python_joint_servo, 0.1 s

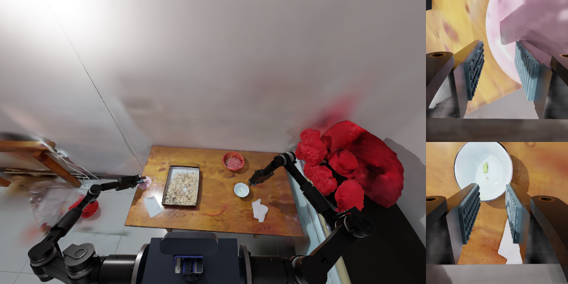R joints 2 34 -81 99 82 10, 495 -339 173, 10 20 -97, 25 -95 -18, 24. L joints 30 19 -67 32 -39 4, 593 474 31, 54 -47 -69, -41 58 -71, 30. Camera -46 -56 1266, 64 -1 -77, 1 -100 2
right.servo_j([0.036, 0.586, -1.413, 1.732, 1.432, 0.180])
right.gripper.move(0.024)
left.servo_j([0.526, 0.327, -1.165, 0.551, -0.680, 0.077])
left.gripper.move(0.030)

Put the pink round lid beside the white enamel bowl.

right.gripper.move(0.026)
left.servo_j([0.526, 0.320, -1.170, 0.558, -0.682, 0.081])
